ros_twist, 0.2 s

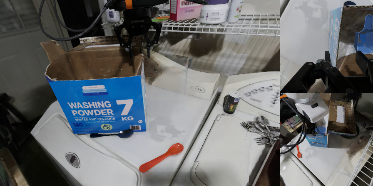R 554 -209 275, 0 0 -100, -62 78 1, 47. Camera 197 -509 446, 62 55 -57, 62 -78 -8

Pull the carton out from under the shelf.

twist: {linear: {x: 0.000, y: -0.002, z: 0.001}, angular: {x: 0.00, y: 0.00, z: 0.00}}
gripper: {position: 0.046}
